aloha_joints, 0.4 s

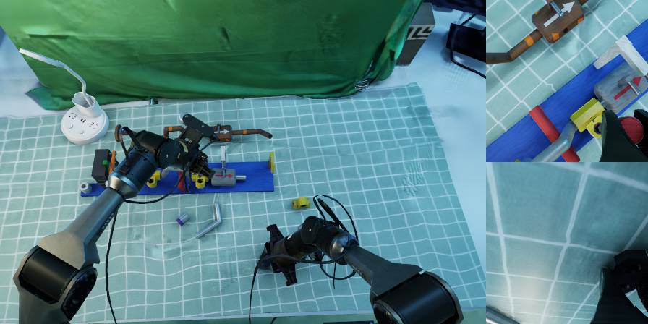R joints 26 94 -37 43 40 63, 188 -108 16, -11 43 -90, -96 -27 -1, 24. L joints -30 109 -97 -7 54 14, 419 55 146, 33 -29 -90, -63 -77 2, 18. Camera 48 -27 902, 43 -3 -90, -3 -100 2
[-0.526, 1.897, -1.690, -0.121, 0.951, 0.239, 0.18, 0.461, 1.642, -0.646, 0.755, 0.698, 1.096, 0.24]

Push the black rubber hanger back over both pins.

[-0.526, 1.897, -1.690, -0.121, 0.951, 0.239, 0.02, 0.464, 1.569, -0.682, 0.672, 0.766, 1.213, 0.11]
